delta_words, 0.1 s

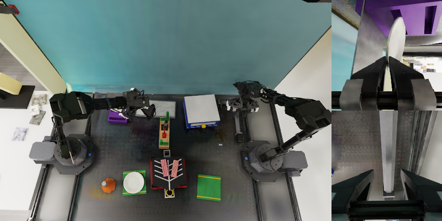R 400 980 453, -1 97 -25, 100 -1 -6, 39. L -219 928 493, -64 70 31, -34 11 -93, 2. Camera 1034, 1 90 44, 100 -1 0

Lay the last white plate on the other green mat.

R right 0 open 1 L up 14 away 2 tipaway 0 close 2
